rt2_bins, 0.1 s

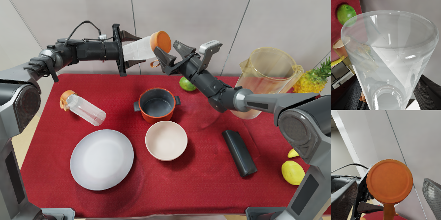R 471 -22 299, 70 69 20, 71 -61 -35, 90. L 520 71 245, 38 -87 -29, 78 13 62, 65. Camera -2 -1 702, 53 -2 -85, -1 -100 2

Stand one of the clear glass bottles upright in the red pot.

0 130 130 129 128 128 128 25 128 128 128 128 128 128 123
